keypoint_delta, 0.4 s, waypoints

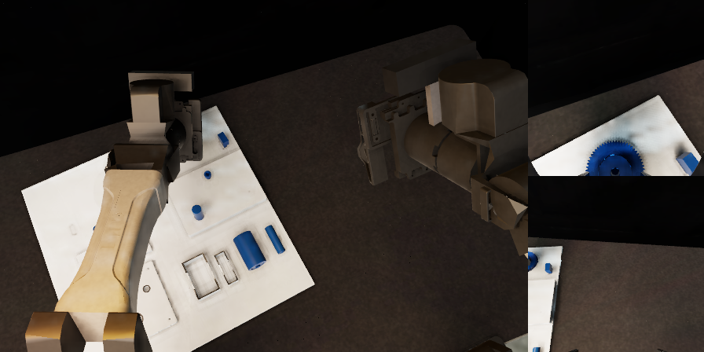R 173 536 262, -30 67 68, 91 -1 41, 73. L -143 719 351, 1 73 68, 100 0 -1, 49. Camera 756, 1 93 37, 100 -1 0

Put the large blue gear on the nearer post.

R500500500500500500500500500 L500509505500501499500501499
